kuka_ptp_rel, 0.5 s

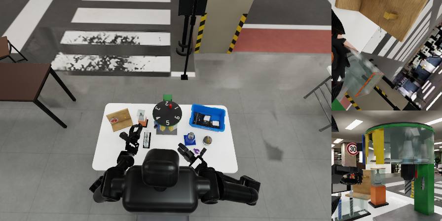R joints 7 -66 52 -122 -123 -12 31, 331 -107 222, 70 72 0, 0 0 -100, 92. L joints 3 31 -29 -97 63 -18 19, 524 225 150, 98 -5 -21, 8 -80 59, 72. Camera -106 -16 1473, 51 0 -86, 2 -100 1

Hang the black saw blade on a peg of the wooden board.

R: GRIP(91.6)
L: PTP_REL {A1 -3.61, A2 -2.95, A3 4.06, A4 6.23, A5 6.06, A6 -0.40, A7 -1.00}
L: GRIP(59.7)
